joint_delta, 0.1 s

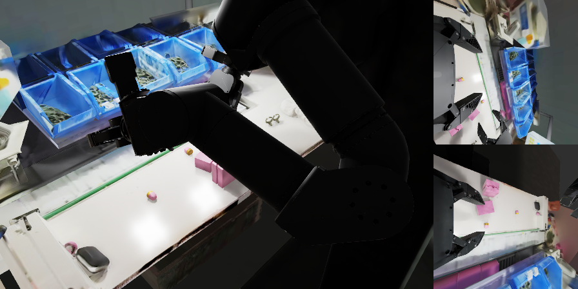R joints -16 -24 53 -128 23 61 62, 286 89 87, -1 62 -78, 100 3 2, 79. L joints 56 8 46 -160 23 48 -35, 264 333 211, 78 -21 -59, -27 -96 0, 108. Camera -351 632 692, 57 -53 -62, -69 -73 -1

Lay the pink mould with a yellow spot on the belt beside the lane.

R440495579523556483582501
